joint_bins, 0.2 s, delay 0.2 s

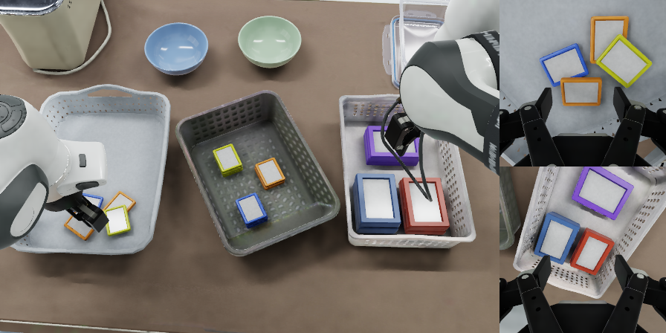R joints 0 -11 18 -129 5 118 -12, 453 -238 170, 0 -1 -100, 47 -88 0, 77. L joints -13 -29 -7 -166 -1 142 16, 339 330 45, 7 3 -100, -50 -86 -6, 70. Camera 11 -2 858, 48 4 -88, 8 -100 -1

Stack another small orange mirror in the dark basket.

128 128 128 128 128 128 128 224 128 128 128 128 128 128 128 206
